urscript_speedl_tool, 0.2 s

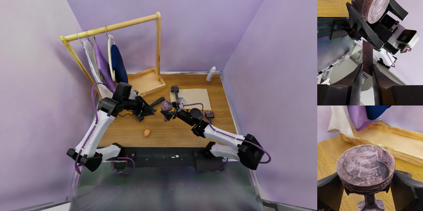R 44 729 392, -82 -5 57, 57 1 82, 70. L -33 636 318, 79 58 19, 44 -76 47, 16. Camera 976, 0 87 49, 100 0 0

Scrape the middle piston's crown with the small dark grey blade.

speedl(in_tool([0.000, -0.002, -0.002, 0.00, 0.00, 0.00]), a=5) # right
rq_move(165) # right
speedl(in_tool([0.005, 0.037, 0.046, -0.03, -0.02, -0.23]), a=5) # left
rq_move(255) # left
